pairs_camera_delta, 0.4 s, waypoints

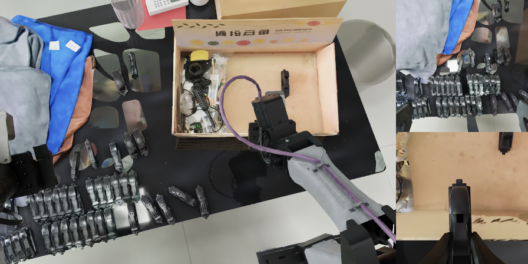R 165 -6 923, 1 -18 98, 100 -4 -2, 17. L -303 53 651, -9 -21 97, 98 -21 5, 90. Camera 1005, 0 -27 -96

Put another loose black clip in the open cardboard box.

R: position x=+37 y=-110 z=+43 rotation rx=+2.5 ry=-2.7 rz=-2.6 grip=-4 | L: position x=+0 y=+0 z=+0
